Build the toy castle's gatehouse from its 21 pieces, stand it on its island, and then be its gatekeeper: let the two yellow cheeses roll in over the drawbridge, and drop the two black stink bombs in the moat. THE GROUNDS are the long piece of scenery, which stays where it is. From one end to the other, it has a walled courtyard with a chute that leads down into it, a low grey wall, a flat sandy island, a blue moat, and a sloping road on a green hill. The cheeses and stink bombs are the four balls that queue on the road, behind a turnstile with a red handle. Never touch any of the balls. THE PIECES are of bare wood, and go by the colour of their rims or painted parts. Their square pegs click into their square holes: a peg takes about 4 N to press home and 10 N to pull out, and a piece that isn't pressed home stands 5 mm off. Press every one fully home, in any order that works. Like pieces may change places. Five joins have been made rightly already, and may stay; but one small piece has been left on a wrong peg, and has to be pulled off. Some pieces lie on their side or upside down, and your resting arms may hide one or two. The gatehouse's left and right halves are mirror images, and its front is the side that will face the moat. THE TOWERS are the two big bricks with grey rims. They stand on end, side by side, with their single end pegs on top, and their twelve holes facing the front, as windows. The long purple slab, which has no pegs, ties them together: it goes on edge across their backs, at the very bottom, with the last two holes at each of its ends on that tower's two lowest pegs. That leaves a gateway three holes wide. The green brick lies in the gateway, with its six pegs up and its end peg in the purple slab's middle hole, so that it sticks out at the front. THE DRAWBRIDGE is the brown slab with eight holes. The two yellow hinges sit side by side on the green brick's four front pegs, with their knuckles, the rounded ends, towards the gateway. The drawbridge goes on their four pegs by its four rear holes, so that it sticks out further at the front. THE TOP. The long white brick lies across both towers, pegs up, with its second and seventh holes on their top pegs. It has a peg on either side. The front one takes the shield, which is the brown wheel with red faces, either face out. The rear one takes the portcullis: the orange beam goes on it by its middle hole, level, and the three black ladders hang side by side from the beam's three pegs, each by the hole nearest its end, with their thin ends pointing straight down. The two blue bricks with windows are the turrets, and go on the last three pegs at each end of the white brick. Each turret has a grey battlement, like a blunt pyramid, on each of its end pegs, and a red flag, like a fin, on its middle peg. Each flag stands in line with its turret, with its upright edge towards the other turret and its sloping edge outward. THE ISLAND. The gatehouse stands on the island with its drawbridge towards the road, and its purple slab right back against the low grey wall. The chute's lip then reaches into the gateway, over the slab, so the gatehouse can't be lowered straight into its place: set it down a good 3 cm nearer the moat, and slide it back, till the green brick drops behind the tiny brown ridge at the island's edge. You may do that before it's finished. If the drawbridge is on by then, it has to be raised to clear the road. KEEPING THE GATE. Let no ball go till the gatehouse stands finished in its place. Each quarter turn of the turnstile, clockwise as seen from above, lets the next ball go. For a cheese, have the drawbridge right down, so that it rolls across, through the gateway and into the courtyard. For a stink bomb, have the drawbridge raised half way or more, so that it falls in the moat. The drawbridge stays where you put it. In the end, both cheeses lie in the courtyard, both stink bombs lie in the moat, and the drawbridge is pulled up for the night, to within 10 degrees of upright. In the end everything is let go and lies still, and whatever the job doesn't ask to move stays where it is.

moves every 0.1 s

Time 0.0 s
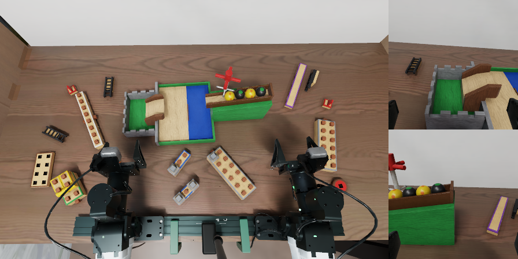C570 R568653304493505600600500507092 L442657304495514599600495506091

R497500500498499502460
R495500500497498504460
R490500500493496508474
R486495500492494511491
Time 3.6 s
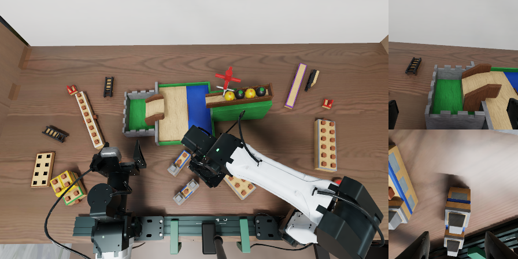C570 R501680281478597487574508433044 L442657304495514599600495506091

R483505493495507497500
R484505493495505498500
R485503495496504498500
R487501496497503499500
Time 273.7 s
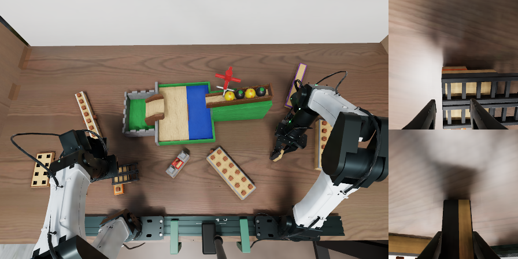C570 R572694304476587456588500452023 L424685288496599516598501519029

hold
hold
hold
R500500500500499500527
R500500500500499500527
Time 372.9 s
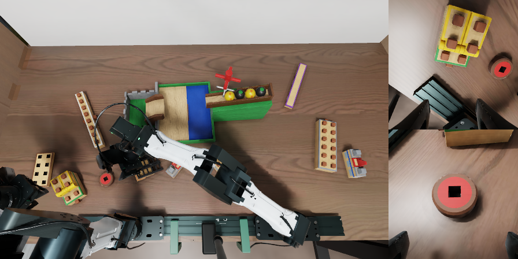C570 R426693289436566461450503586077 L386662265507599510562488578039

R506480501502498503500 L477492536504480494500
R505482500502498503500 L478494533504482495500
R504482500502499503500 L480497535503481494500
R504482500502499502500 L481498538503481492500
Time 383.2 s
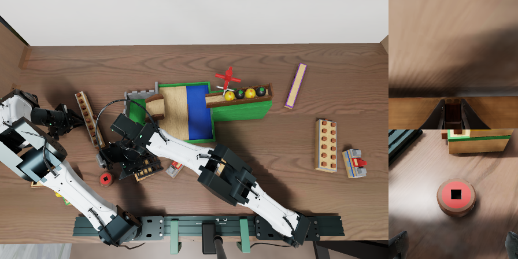C570 R428688289435565461449500586077 L386696337545586523454500589013

L481446534520507510490
L482439536524509511490
L485438533525512512490
L487436530525513513490
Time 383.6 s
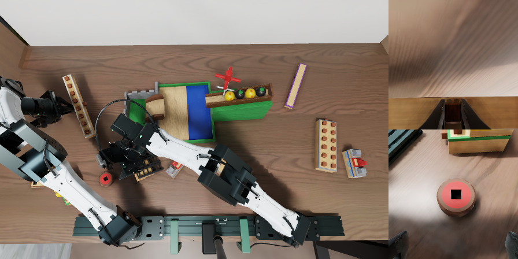C570 R428688289435565461449500586077 L380684347538585537461479590013

L487435526526513515490
L488435523526514516490
L488433520526514518490
L485428520528514521490
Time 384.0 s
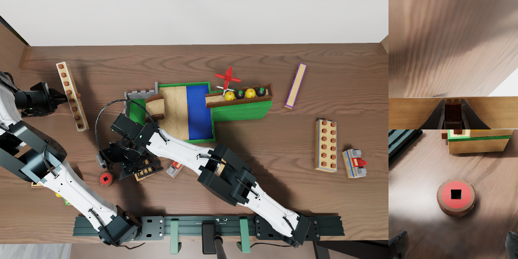C570 R428688289435565461449500586077 L378676352534581547474460588013

L485426517528514522490
L486428513527514523490
L487434509525514523490
L489441504523514522490
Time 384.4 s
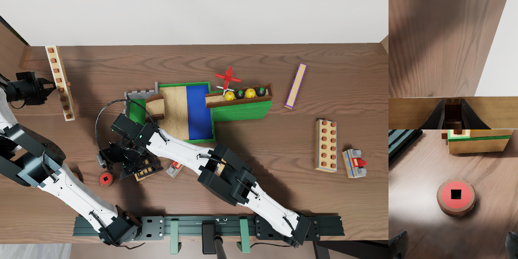C570 R428688289435565461449500586077 L374662358526574562495437578013

L489448499521513522490
L488452497520513523490
L488454494518512524490
L489454494518513525490
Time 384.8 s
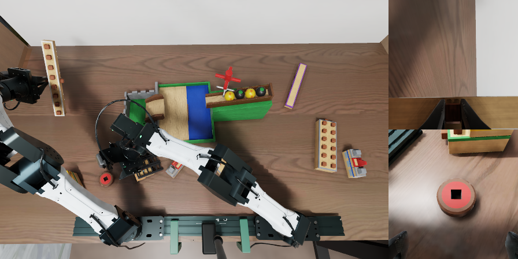C570 R428688289435565461449500586077 L370656359519568571516427566013

L490457492518513526490
L490459491518513527490
L492463488516512527490
L493465488515512527490
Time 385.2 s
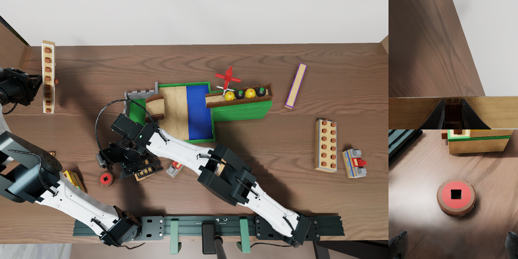C570 R428688289435565461449500586077 L368653358513561578539425553013

L494469486514512528490
L494472485514512529490
L495477483513512530490
L496480482512511530490
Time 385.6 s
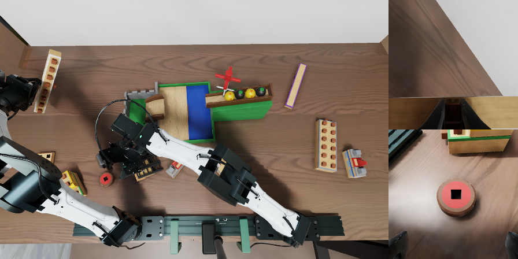C570 R428688289435565461449500586077 L366654355507555583562432540013

L498484481511511530490
L499488481510511531490
L501493479508511531490
L502497478507511532490
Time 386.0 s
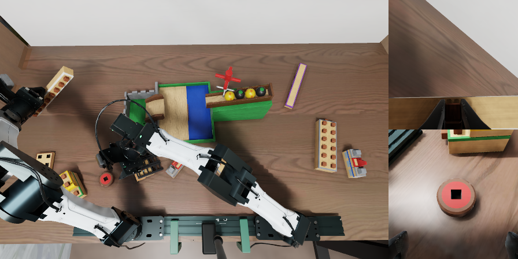C570 R428688289435565461449500586077 L367660350503550586580447528013

L503502476506511532490
L504506476505511532490
L501498482504509525490
L502499484503509523490
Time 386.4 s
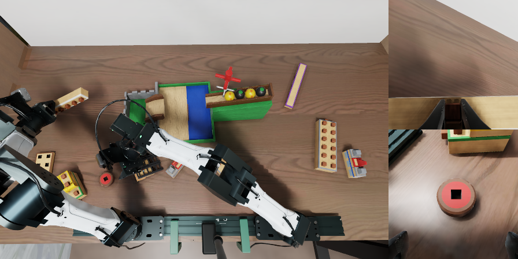C570 R428688289435565461449500586077 L371670344500550587592465520013

L502500484504509525490
L504505482503509524490
L505510482501509522490
L504509484501509521490
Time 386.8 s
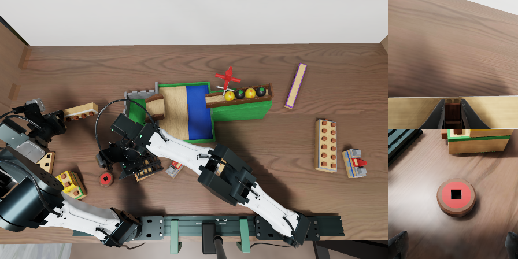C570 R428688289435565461449500586077 L374679338499550587597481512013

L503509486501508520490
L500505489501506516490
L498505492501505513490
L496506493501504511490
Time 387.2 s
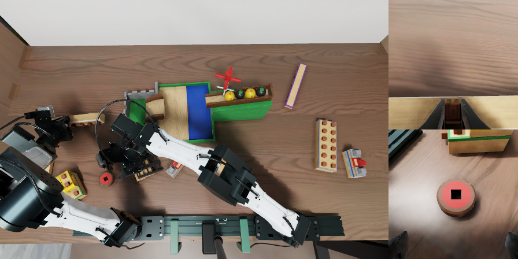C570 R428688289435565461449500586077 L377683335499550587600493506013

L495508493500503509490
L496510494499503507490
L495506495500502507490
L494502496501501507490
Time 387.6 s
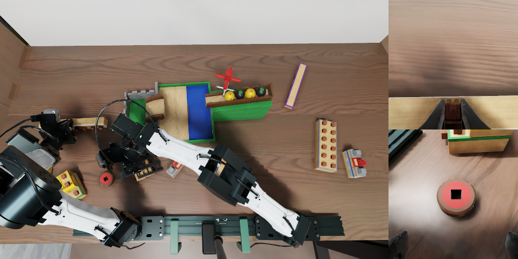C570 R428688289435565461449500586077 L378687334500551586600496503013

L493502497501501505490
L492503498501500505490
L492504498501500504490
L492504498501500504490
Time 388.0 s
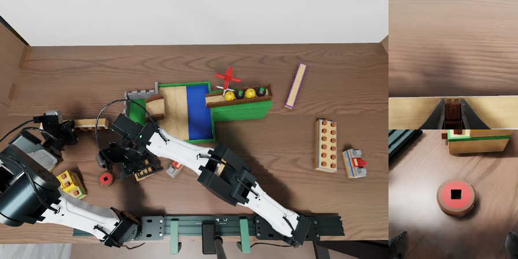C570 R428688289435565461449500586077 L378689334499551586600497502013

L492502497501500504490
L493502497500500503490
L493502496
L493501496
L493501496
L493502496
L493501496
L493501496
L493502496
L493501496
L493501496
L493501496
L493501496
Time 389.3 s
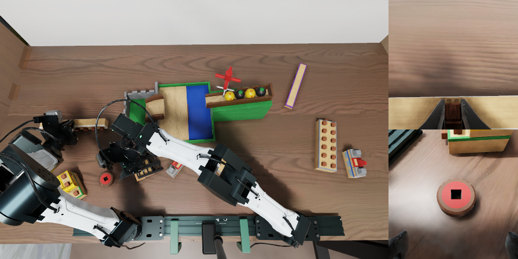C570 R428688289435565461449500586077 L378689334499550587600498502013

L493501496
L493501497
L494501498
L495501499
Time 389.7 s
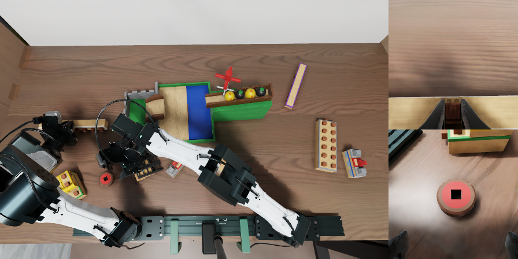C570 R428688289435565461449500586077 L378689334499550587600499501013

L495501499
L495501499
L495501499
L495501499
L496501499
L496501500
L496501500
L497501500
L499499500
L500497500500500500490
L500498500500500500527
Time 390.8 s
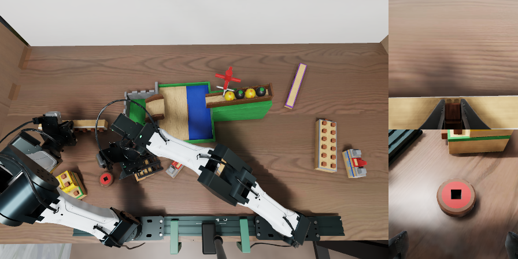C570 R428688289435565461449500586077 L378689334499550587600499501017

L500498500500500500527
L500498500500500500518
L502497501
L502498501
L502497501
L502497501
L502497501
L502497501
L501497501
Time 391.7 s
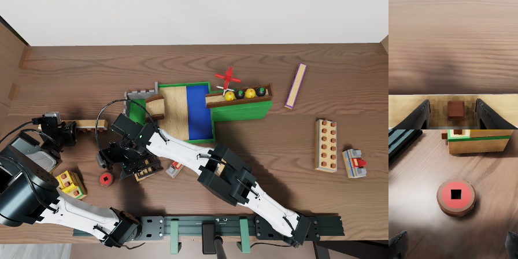C570 R428688289435565461449500586077 L377690333499550587600500501038

L502498501
L501497501
L501497501
L501498501
L502498501
L502498501
L502498501
L502498501
L502498501
L501498501
L501498501
L502498501
L502498501
L501498501
L501498501
L501498501
L501498501
L501498501
L501498501
L501498501
L501498501
R505494500502501499500 L501494494
R510488500504502498500 L501490487
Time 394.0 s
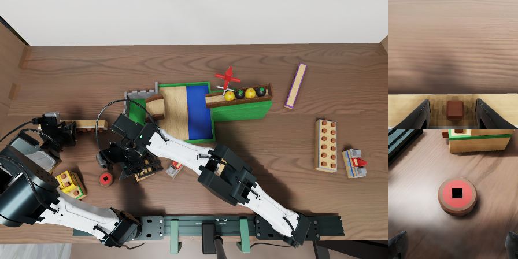C570 R429688288435565461449501586077 L377689332499551586600498502038

R520478499508504496500 L496482485499500501500
R527466501511506495500 L490475487498500502500
R532463501513507495500 L483470499498500503500
R534467501514508495500 L473466512497500506500
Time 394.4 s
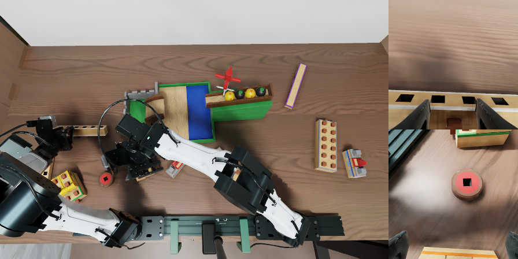C570 R438678287437571469453497588077 L376687328502558581600492504038

R535477500513508493500 L470467517497499507500
R537484501513508493500 L471470519495499507500
R539487501513508492500 L474476520493499505500
R540487500513508492500 L476480522492500505500
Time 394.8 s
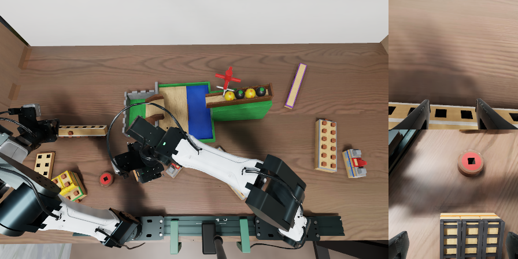C570 R450672286439577481459489590077 L368678332499565576600494507038

R541488499513508493500 L482487523490500504500
R543491498512508493500 L485492521488500503500
R542493497512508493500 L486492521488500503500
R542496497512508493500 L487491520488500504500
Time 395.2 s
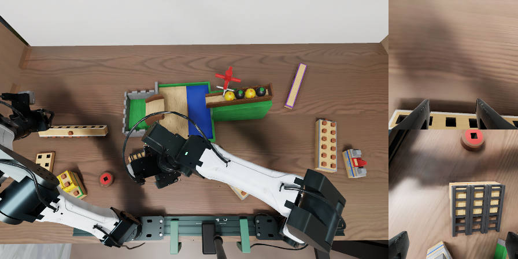C570 R465668284443582494464482591077 L365675336500576565599494508038

R543498497512508492500 L490492519488500504500
R542499497511508492500 L492492518488501504500
R543502497511508493500 L495494516487501504500
R545504496511508493500 L497495513486501505500
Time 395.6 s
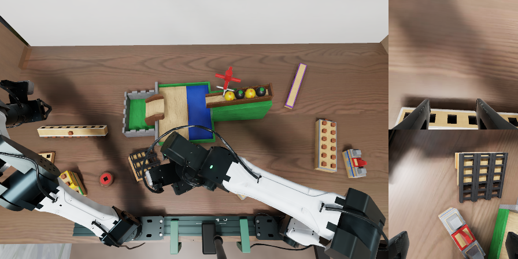C570 R479666282447585505468475591077 L364671339500586551599495509038

R543505497510508493500 L499496512487501505500
R541506498511508493500 L502497509485502505500
R543509498511508492500 L505498506482502505500
R531509499508506493500 L502500507487502505500
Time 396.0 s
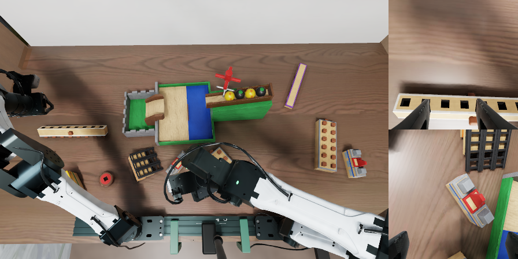C570 R492667280452586516472468591077 L368669340500594534600497507038

R526508501507505494500 L504502505487502506500
R524508501506505494500 L509505498484503505500
R519508500505504495500 L513509493481503504500
R511505502504503496500 L514512493482504504500
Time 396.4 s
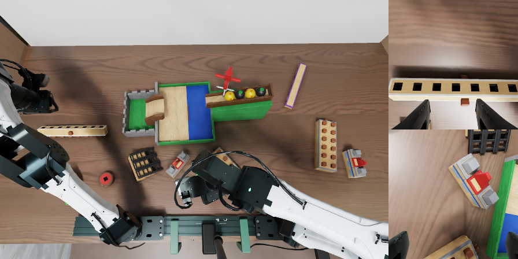C570 R498668279454587521474465590077 L373670337500599515600500503038

R506505502503503497500 L507511497488502504500
R504505501502502497500 L503513497492501503500
R504504501502502497500 L502513497494500502500
R503503501502502498500 L505515495494500500500
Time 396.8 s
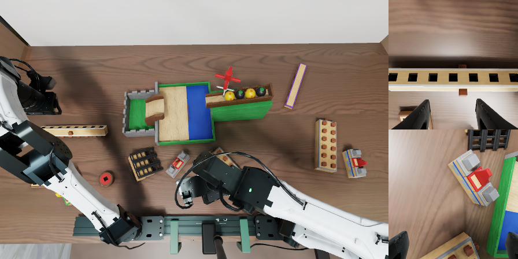C570 R499669280455587522474464590077 L374671335497600506600503501038

R502502501502502498500 L509517494494501499500
R502503500502502498500 L510516495495501498500
R502503501502502498500 L508514497496500499500
R502503501502502498500 L506511500
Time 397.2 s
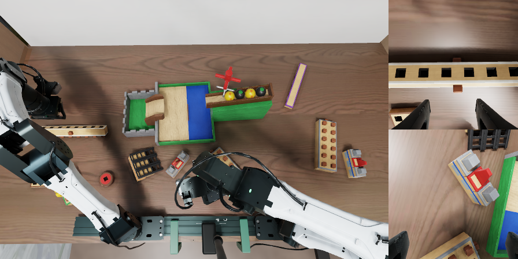C570 R499669280455587522474464590077 L376676332500600500600500500038

R503503501502502498500 L505511500
R503503501 L504510502
R502503501 L503505503
R502502501 L502500504
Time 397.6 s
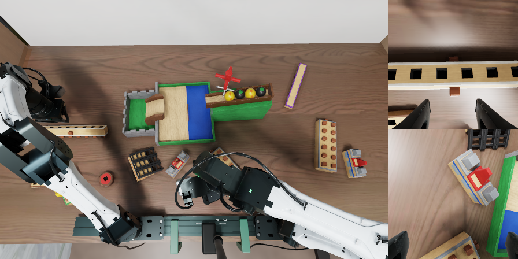C570 R499669280456587522475464590077 L377679331501600498600499500038

R502503501 L501498505
R502503501 L502498505
R502503501 L501498505
R502503501 L501498505
R502503501 L501497505
R502502501 L501497505
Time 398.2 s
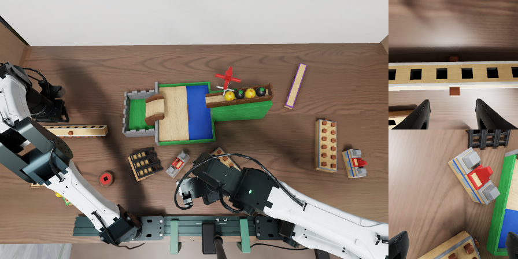C570 R499669280457587523475464590077 L377679331501600498600499500038

L501497505
L501497506
L501497506
L502497504
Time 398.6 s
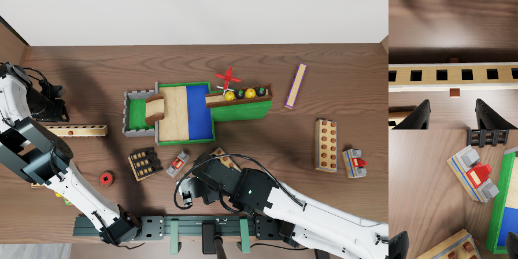C570 R499669280457587524475463590077 L377679331500600498600500500038

L501497504
L501497503
L501497504
L501497503
L501497504
L501497503
L501496504
L501496504
L501496504
L501496504
L501496504
L501496504
L501496503
L501496503
L501496501
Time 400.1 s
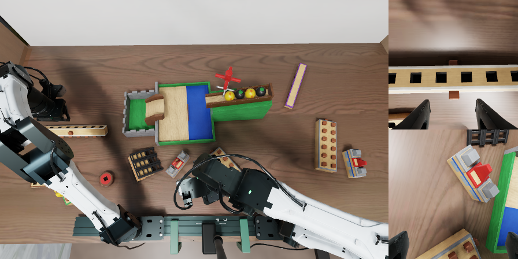C570 R499669280457587524475463590077 L377680332500600499600500500038

L500497501
L500497501
L501494495
L502491488
L502490489
L500491489
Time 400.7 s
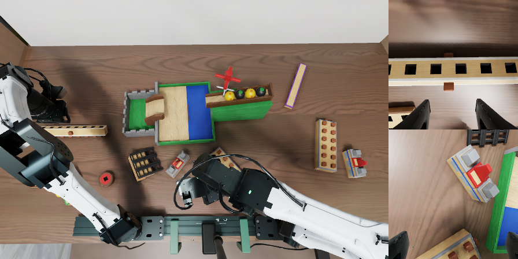C570 R499669280457587524475463590077 L379678329500600499600500500038

L500495488
L500497486
L499497487
L497497489
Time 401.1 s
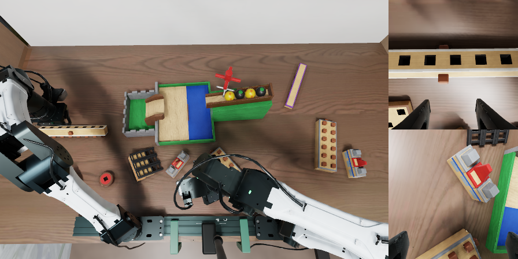C570 R499669280457587524475463590077 L381677327500600499600500500038

L496500491
L495503492
L496506492
L496504493
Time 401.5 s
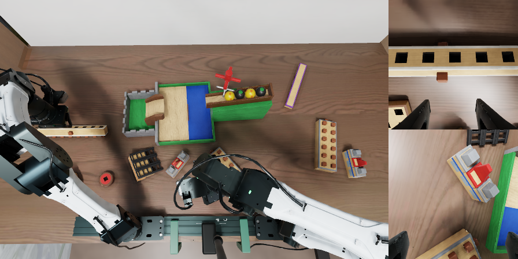C570 R499669280457587524475463590077 L381679325500600499600500501038

L495501494
L494498496
L494497496
L494497496
L494497496
L495497496
L495497497
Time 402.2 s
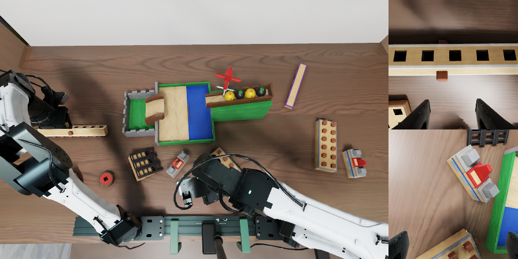C570 R499669280457587524475463590077 L381679325500600499600500501038

L496498497
L497499498
L497499498
L497499498
L497499498
L497499498
L497499498
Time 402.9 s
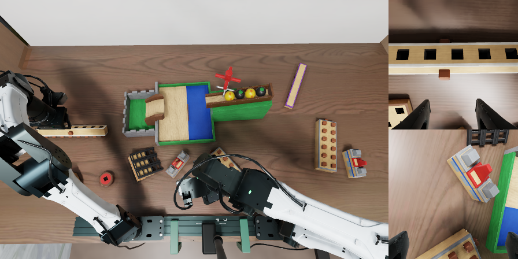C570 R499669280457587524475463590077 L380679324499600500600501500038

L498500499
hold
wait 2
L500507500499500499500
L500512500
